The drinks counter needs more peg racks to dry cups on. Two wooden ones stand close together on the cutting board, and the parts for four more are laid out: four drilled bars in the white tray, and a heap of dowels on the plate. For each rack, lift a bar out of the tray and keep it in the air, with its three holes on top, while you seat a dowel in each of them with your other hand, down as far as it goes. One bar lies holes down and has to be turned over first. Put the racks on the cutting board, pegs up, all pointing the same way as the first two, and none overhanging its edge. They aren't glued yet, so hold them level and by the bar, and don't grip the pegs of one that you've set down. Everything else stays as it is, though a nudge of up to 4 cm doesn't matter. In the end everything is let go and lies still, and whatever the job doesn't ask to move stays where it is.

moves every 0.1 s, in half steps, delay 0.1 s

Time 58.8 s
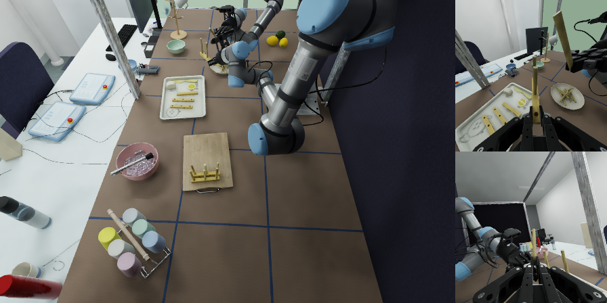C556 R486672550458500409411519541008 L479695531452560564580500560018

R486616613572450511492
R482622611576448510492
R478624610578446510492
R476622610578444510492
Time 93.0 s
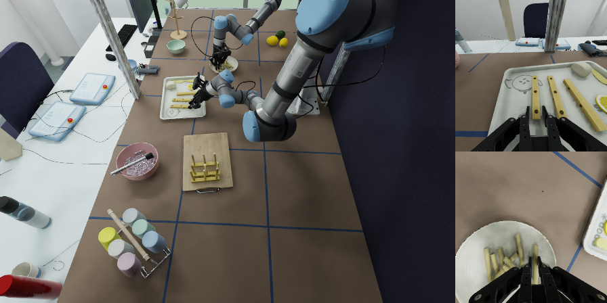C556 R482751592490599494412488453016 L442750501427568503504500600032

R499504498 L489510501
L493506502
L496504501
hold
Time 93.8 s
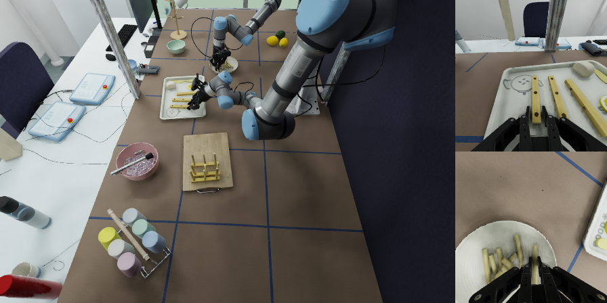C556 R482752592490599494412488453016 L440752502427568503504500600032

R502500501499500502484 L498500499500502500468
R502500501500500500484 L500500500500502500468
hold
R500500500500500500492 L501500498500500500476
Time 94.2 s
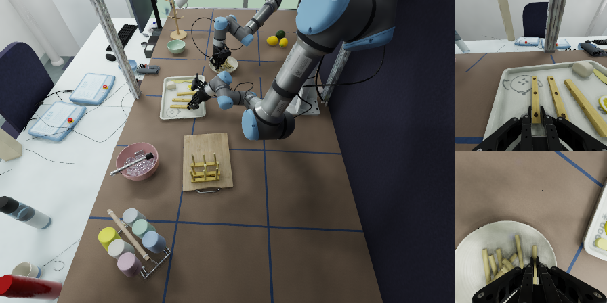C556 R482752592489599494413488453008 L440751502427568504505500600021

R500500500500500500492 L501500498500500500482
R500498500500500500492 L501500498500500500482
R500496500 L501498498500500500482
R500486500 L501490498
R500476500 L500482500
R500452500 L499462502
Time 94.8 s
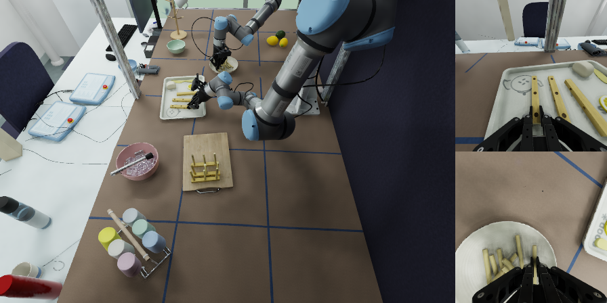C556 R483752592489599494413488453008 L440751501427568504505500600018

R498430501 L499444502
R495396494490504499492 L508420509500504500490
R493370488482510499492 L514400515500510500490
R489354472461520497492 L539382532500526500490
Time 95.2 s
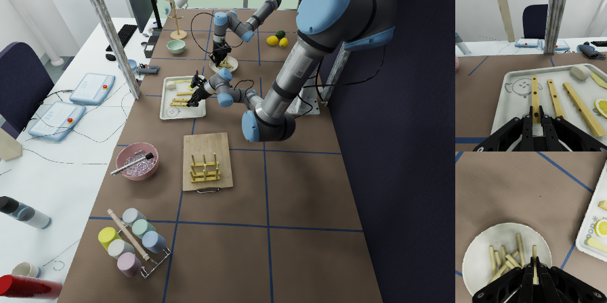C556 R483744592489599493412487454008 L440745502427568504506500600018

R487346459445530496492 L561368549500540500490
R484350447433538495492 L586362569500556500490
R481354442426542495492 L603358582500568500490
R482358441423544494492 L617356593500576500490
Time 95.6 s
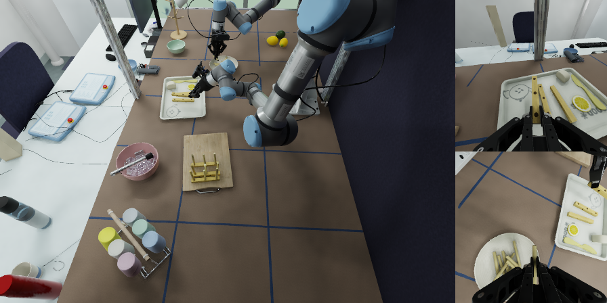C556 R481726587489596475408480467008 L446731506428568515520500598018

R482360441421544493492 L627356600502580501490
R481364442419544491492 L628360598502580501490
R481364442419544491492 L624366595502578501490
R481366442419544493492 L613380585502570501490
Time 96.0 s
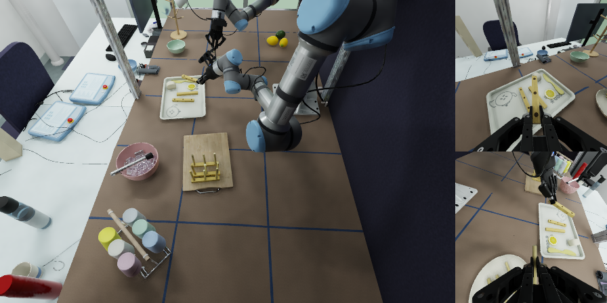C556 R479709579483583447403476493008 L460714518437569536550500586018

R481366444419544493492 L600390577502564501490
R479364444419544493492 L581408563500554500490
R479364444417544492492 L570422554500544500490
R477364437417544492492 L551440540500532500490
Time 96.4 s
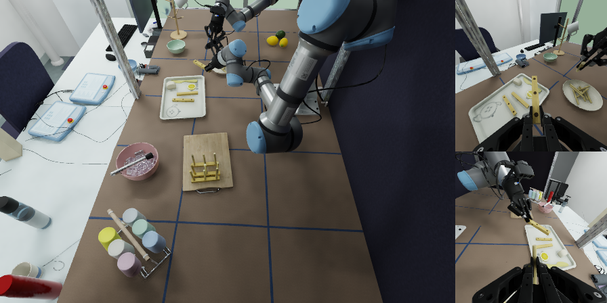C556 R476693572473562426404480518008 L473701527449569552572500570018

R475368430417544492492 L537456530500524500490
R465398415429538494492 L523470519502514501490
R456428402441530495492 L513482512502508501490
R453466403459520496492 L508488509
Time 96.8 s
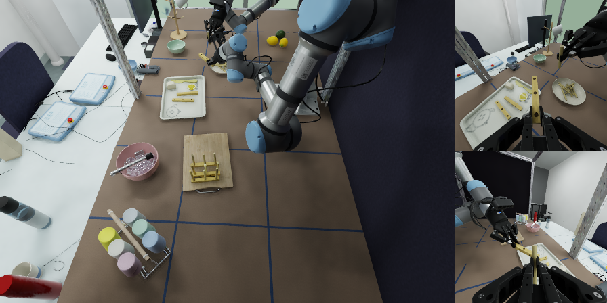C556 R473678563460537416409492540008 L478696530456569557579500561018

R454492409474512497492 L505492506
R463506429486506498492 L503494505
R472510448492504500492 L501494504
R482510468 L501496504
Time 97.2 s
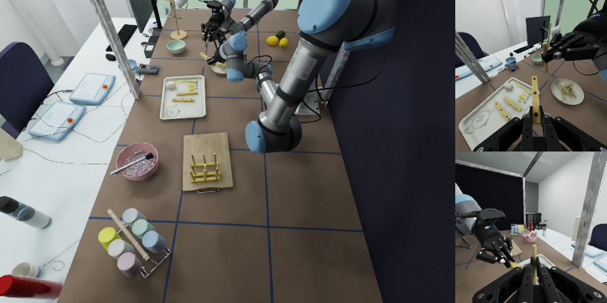C556 R468676553455526415411499547008 L478695531456568558580500560018

R489506480 L501496502
R495504490
R497502495
hold
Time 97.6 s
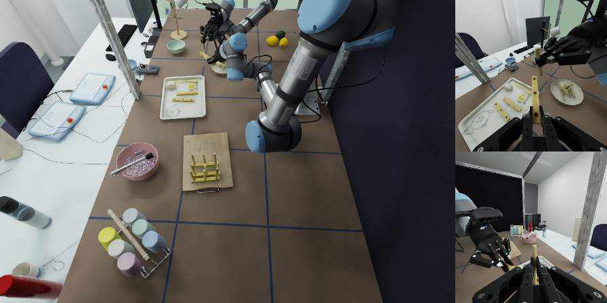C556 R466677550454525415412500547008 L479694531456568559580500560018

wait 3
R495502496502500499492
R492504493
R487508488506498495492
R481510486507498496492
R479510486507498496492
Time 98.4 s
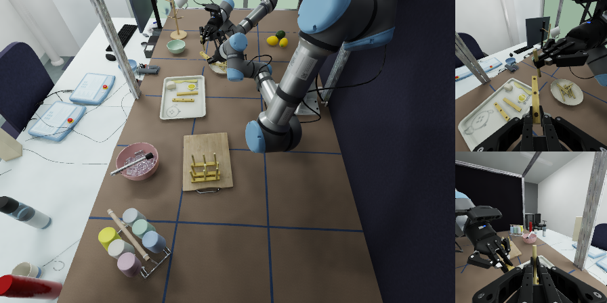C556 R465677549455526415412500547008 L479694531456568559580500560018

R477510485507498496492
R481508488506500495492
R484506491
R489506495
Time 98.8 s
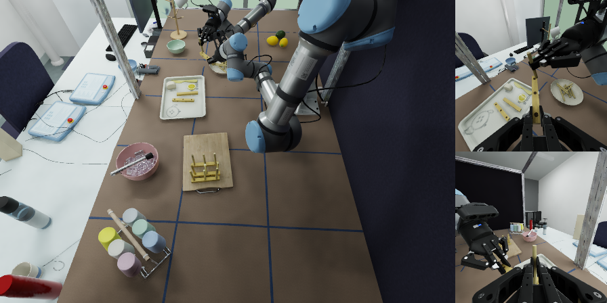C556 R463679547456529415411501546008 L479694531456568559580500560018

R492506498
R496506499
R498506499
R498506499
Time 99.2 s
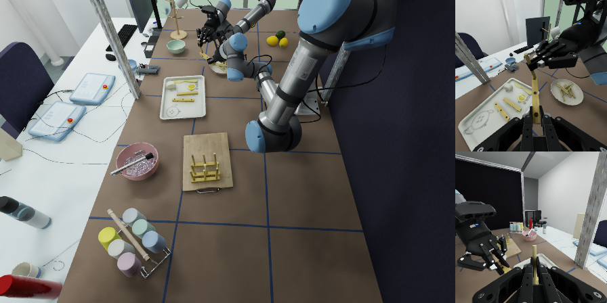C556 R462679546456530415412501547008 L479694531456568559580500560018

R498506499
R499506498
R499504498
R499506498
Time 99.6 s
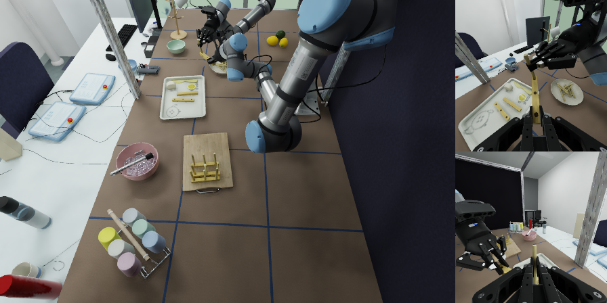C556 R462680546456530415412501547008 L479694531456568559580500560018

R501506498
R501504498
R501504498
hold
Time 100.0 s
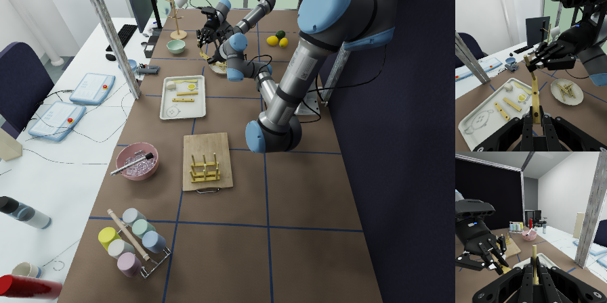C556 R462681545456530415412501547008 L479694531456568559580500560018

hold
hold
hold
R500502500
R498502499
hold
R499502498
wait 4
R502498501495498503492
R503498503491498504492
R506498508481500507492
R505498510474500509492
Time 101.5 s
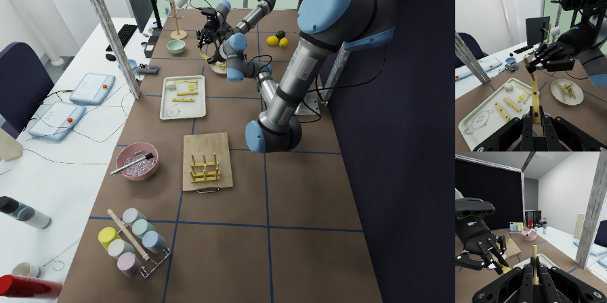C556 R462681545456528415411501546008 L479694531456568559580500560018

R506498514470500510492
R506498516468500511492
R506500516468500511492
R506502514470500510492
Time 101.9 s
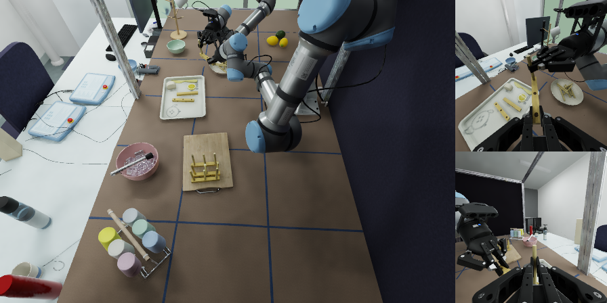C556 R462681547455517412411503546008 L479694531456568559580500560018

R506504514472500511492
R505504512474500509492
R504506509481500507492
R502506507488500505492
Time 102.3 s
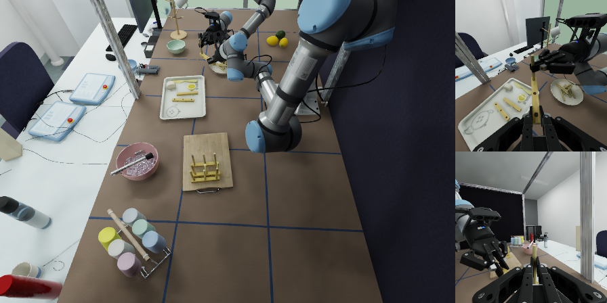C556 R463681548454504411411504546008 L479694531456568559580500560018

R501504504493500502492
hold
hold
hold
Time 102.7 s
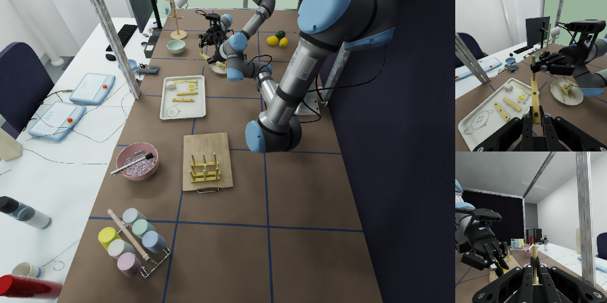C556 R463682549454500411411505546008 L479694531456568559580500560018

hold
hold
hold
R502500501500500500514
R502500501500500500508
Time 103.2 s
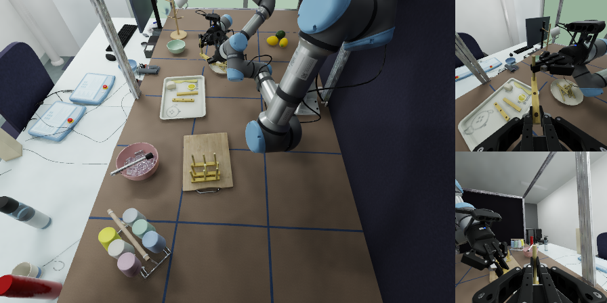C556 R463682549454500411411505546008 L479694531456568559580500560018

R502500501500500500508
R502500501500500500508
hold
hold
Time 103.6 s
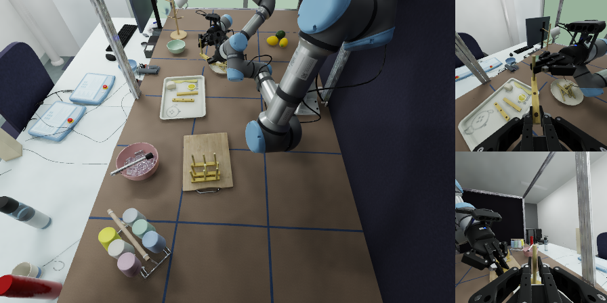C556 R463682549454500411411505546017 L479694531456568559580500560018

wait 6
R502500507
R507500512
R517500534
R527500552
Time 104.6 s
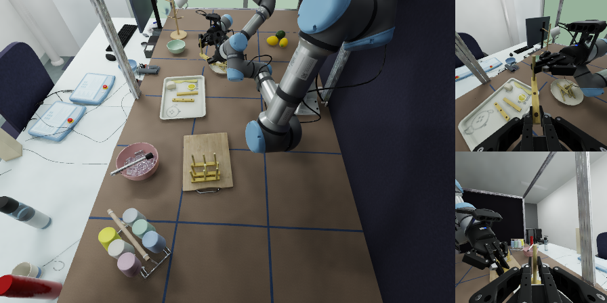C556 R464682549454500411411505546016 L479694531456568559580500560018

R538510578510494501500
R546518599518490501500
R543536602536480504500
R539554601553470505500
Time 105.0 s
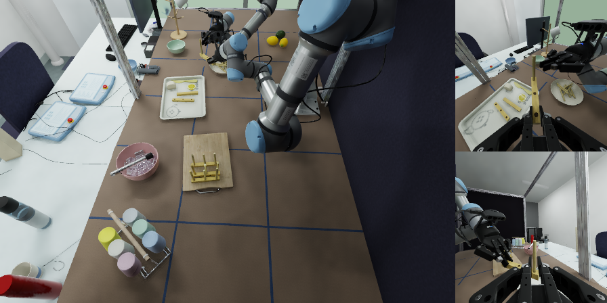C556 R468683557456503410410503544016 L479694531456568559580500560018

R534566596565464507500
R529574592572460509500
R527578591577458508500
R527580591577456508500
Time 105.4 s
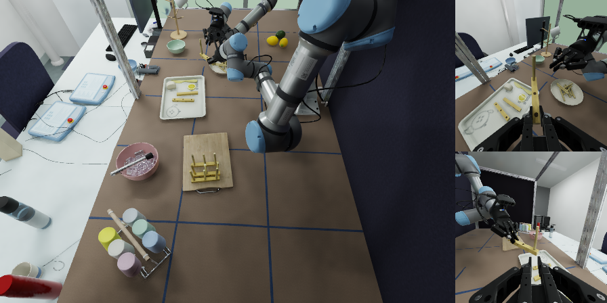C556 R472691569468524408405491531016 L479694531456568559580500560018

R527580591577456508500
R527578591577456508500
R527578591577456508500
R527576591577456508500
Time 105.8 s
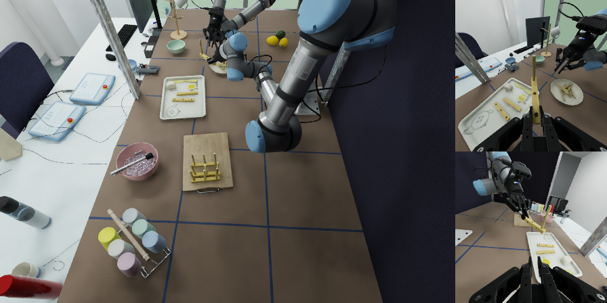C556 R475701579482553417402481508016 L479694531456568559580500560018

R527576593577456506500
R527576593577454506500
R527576593577454506500
R529576594577454506500
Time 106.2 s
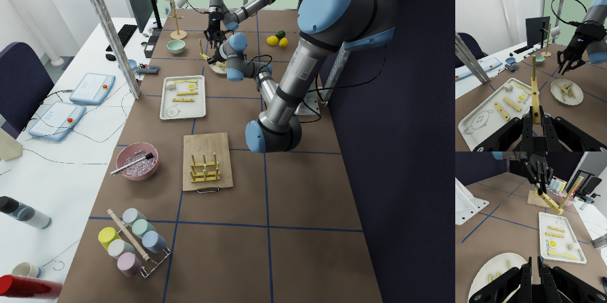C556 R478711590493577437404478484016 L479694531456568559580500560018

R529576594579454507500
R531578594579456507500
R530572590576458505500
R527566585569460506500
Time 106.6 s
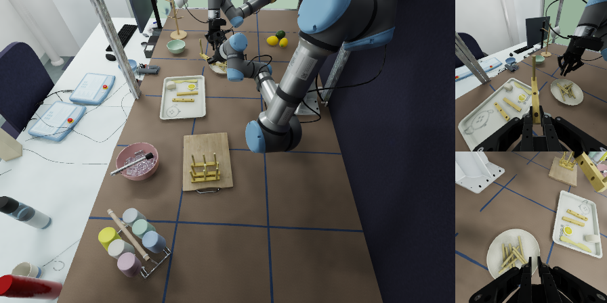C556 R480721600500593464410484460016 L479694531456568559580500560018

R524556574559466505500
R520546560551470504500
R514534544539478503500
R509524532529484502500
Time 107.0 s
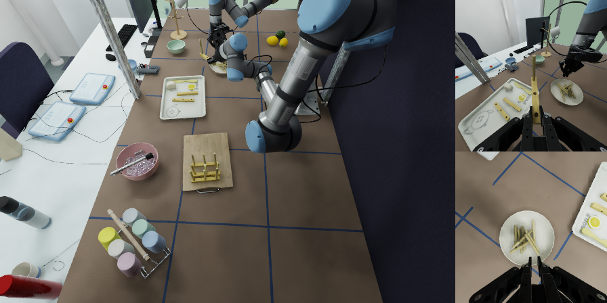C556 R483728610501600490417495444016 L479694531456568559580500560018

R505514518518490501500
R503508511510494501500
R501504504506496502500
hold
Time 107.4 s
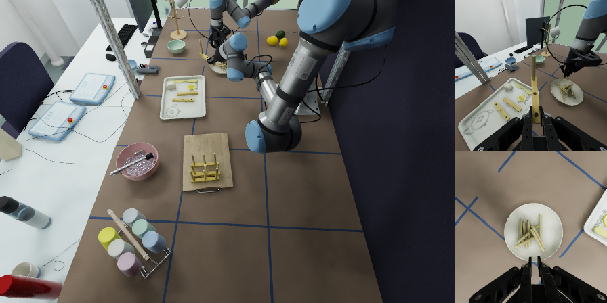C556 R484730613500600500420500440016 L479694531456568559580500560018

hold
hold
hold
hold
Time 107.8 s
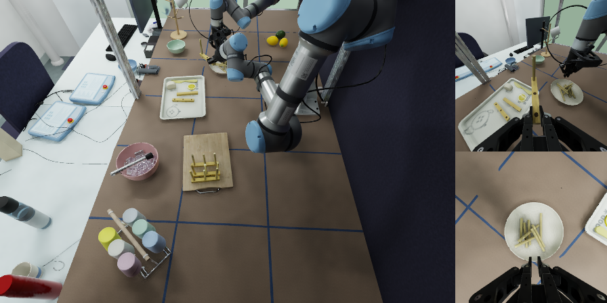C556 R484731613500600501421500439016 L479694531456568559580500560018

hold
R504504487 L499500502
R509510476499500498500 L499502502501502502490
R518522453 L499502502503502503490
R527532435497500497500 L499504502505504506490
R539546411 L500506500507504506490
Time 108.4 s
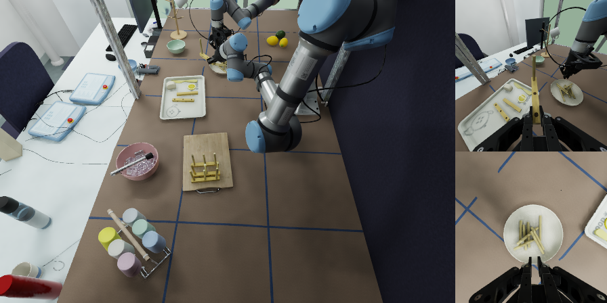C556 R485732610500600500421500439016 L478694531456567559580500560018

R547554391495500496500 L502506501507504506490
R547558389 L502506501505502504490
R546558393 L502504501
R535554416 L502504501
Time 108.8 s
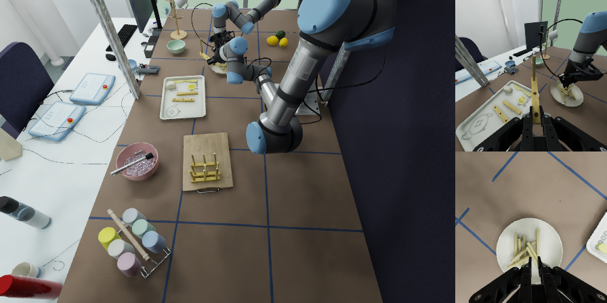C556 R490737598501600499421500439016 L478694531455565562581500559018

R526552441
R515546463
R508544479
R505540491
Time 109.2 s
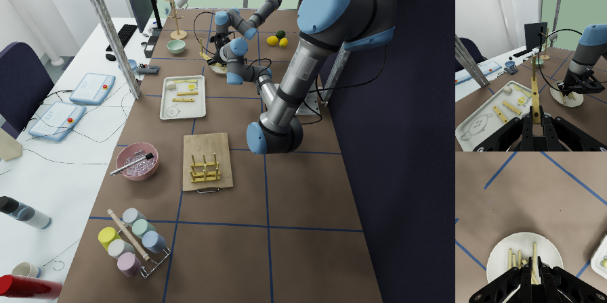C556 R494743590502600498421500439016 L478695532455564562581500558018

R503536497
R501534498
R501530498
R500526500
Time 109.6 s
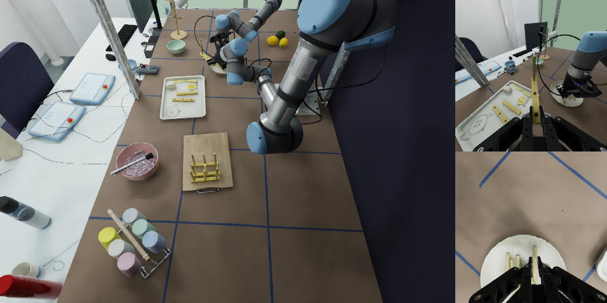C556 R494748589502600498421500439016 L478695532455564562581500559018

R500522500
R500516500
R500512500
R500508500
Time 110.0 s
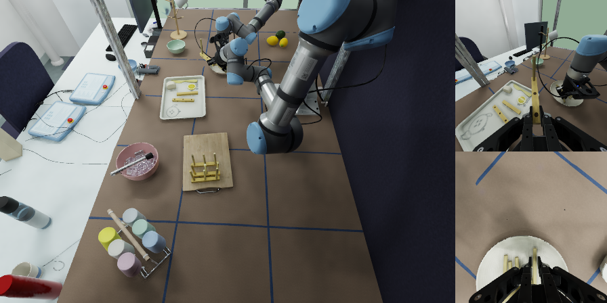C556 R494750589502600498421500439016 L478695531455564562581500559018

R499504502
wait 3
R499508502498502499500
R499514502
R499512502
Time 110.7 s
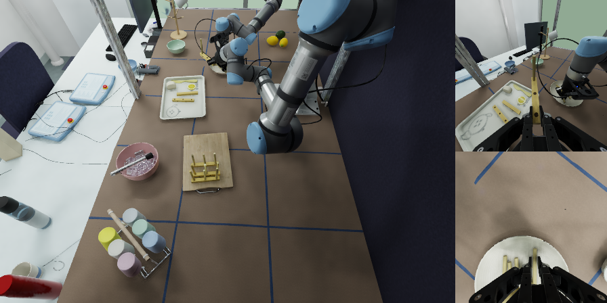C556 R494751589502600498421500439016 L479695532455564562581500559018

R501510502
R501506502
R501504502
hold
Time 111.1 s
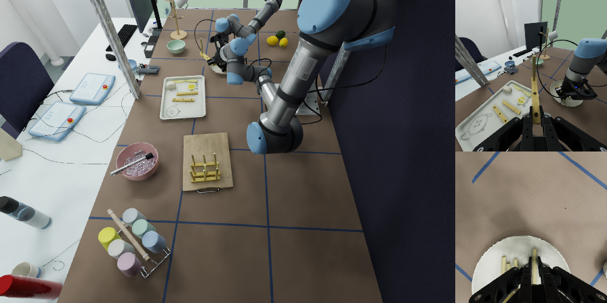C556 R494752589502600497420500440016 L479695532455564562581500559018

hold
R502500501501500498484
R502500499501500498484
R502500499501500498484
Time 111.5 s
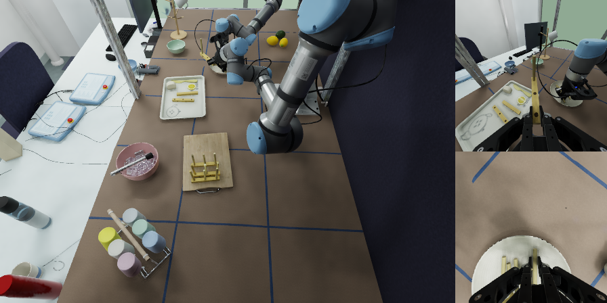C556 R494753589502600497420500440016 L479695532455564562581500559018

hold
R501500498500500500492
R501500498500500500492
R501498498500500500492
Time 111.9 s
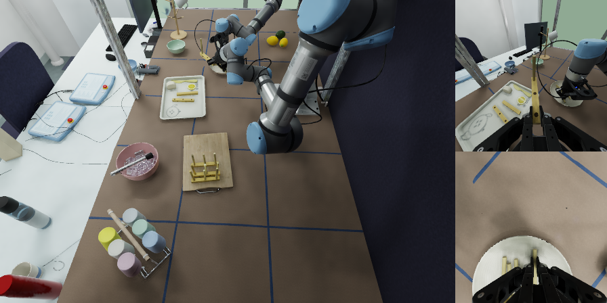C556 R495753589503600497420500440008 L478695532455564562581500559018

R501496498
R501484498
R501474498
R499446498
R496422499
R493388490489508501492
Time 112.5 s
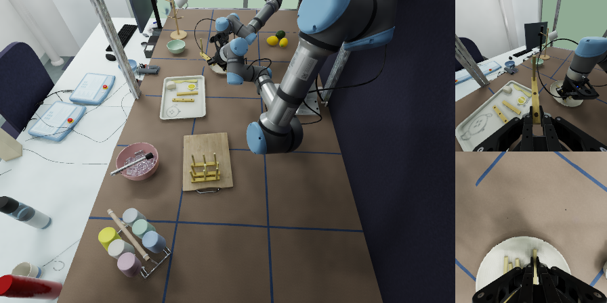C556 R495750589503600497420501440008 L478695532455564562581500559018

R489362480479514500492
R484348462461528499492
R480342448445540496492
R477344437433548495492
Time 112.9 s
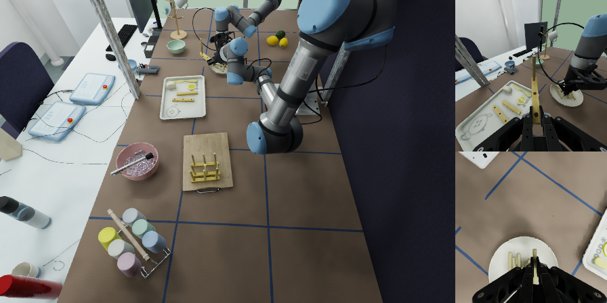C556 R494736587503599489417496445008 L478695532455564562581500559018

R475348430427552493492
R475352428423554494492
R475354428423556494492
R475358430421556491492
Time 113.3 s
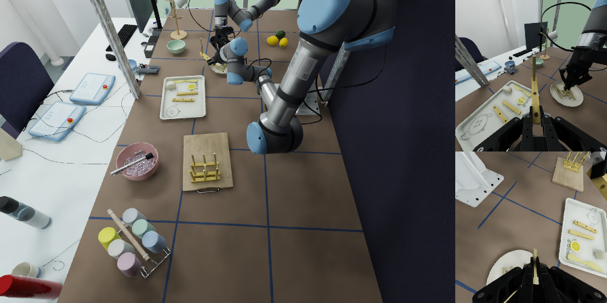C556 R491718578499592460407485467008 L478695532455564562581500559018

R475358430421558491492
R475358430421556491492
R474356432419558493492
R472356431419558493492
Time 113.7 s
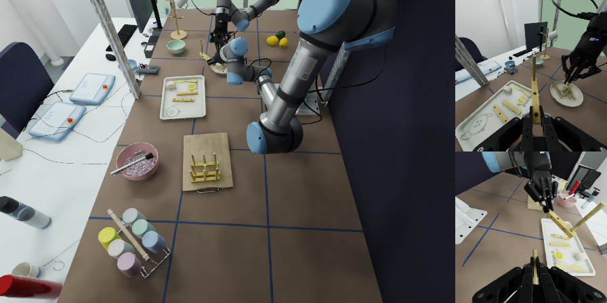C556 R488701569489574434402481496008 L478695532455564562581500559018

R473356429419558493492
R472358425419558493492
R469360422419556493492
R461388407429548494492
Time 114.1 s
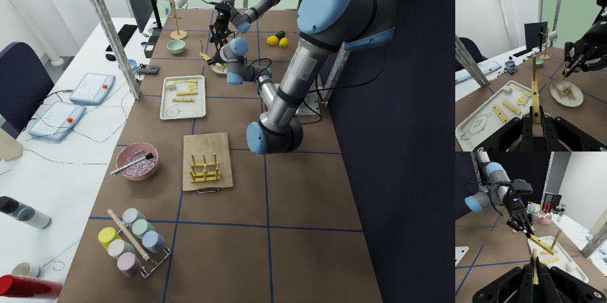C556 R484685560472550418404487526008 L478695532455564562581500559018

R452416394439540495492
R451454396457528496492
R452486402474518497492
R462500424486510498492
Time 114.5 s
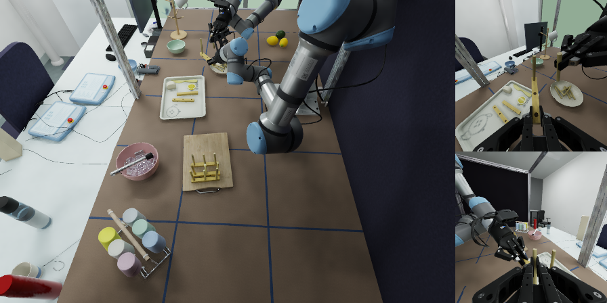C556 R479674549458529414410498544008 L478695532455564562581500559018

R471506443492504500492
R482506463
R490502478
R495500488
